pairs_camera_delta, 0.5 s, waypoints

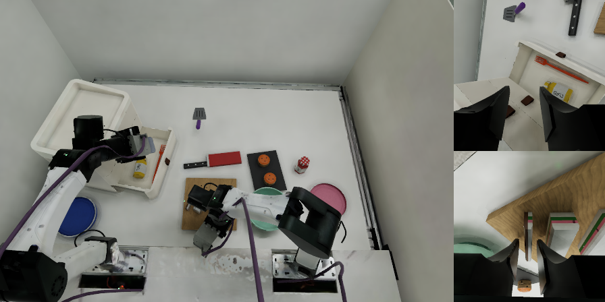R -2 219 929, -3 47 88, -85 -47 23, 23. L -276 -26 851, 55 -20 81, 22 97 9, 42. Camera 963, 2 -47 -88

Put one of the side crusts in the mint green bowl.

R: position x=+0 y=+0 z=+3 rotation rx=+0.2 ry=+0.2 rz=-0.1 grip=-1 | L: position x=+0 y=+0 z=+0 grip=+1
